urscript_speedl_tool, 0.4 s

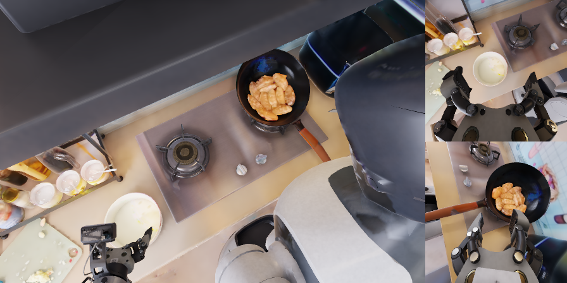R 394 740 473, -86 50 6, -17 -40 90, 60. L -228 714 57, -10 61 79, 99 -1 13, 121. Camera 968, 0 92 40, 100 0 0

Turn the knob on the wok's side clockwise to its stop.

speedl(in_tool([0.053, -0.027, 0.127, 0.45, -0.12, -0.51]), a=5) # right
rq_move(131) # right
speedl(in_tool([0.000, 0.000, 0.000, 0.00, 0.00, 0.00]), a=5) # left
rq_move(0) # left
